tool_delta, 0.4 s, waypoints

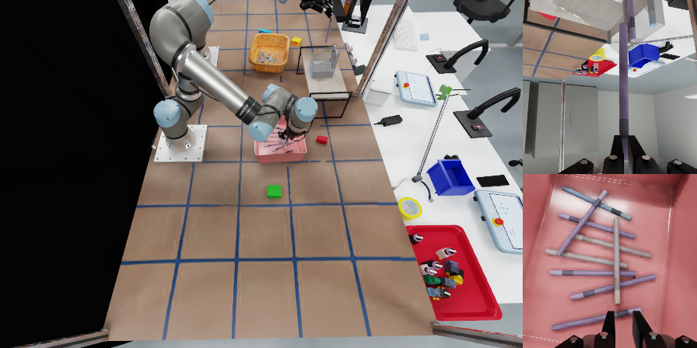R 127 855 678, -8 94 33, 97 0 23, 17. L 319 549 1162, 50 36 -79, 85 -4 52, 7. Camera 979, -1 87 49, 100 1 0

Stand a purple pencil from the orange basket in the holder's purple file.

R489500519500500499501 L477502549501498495493
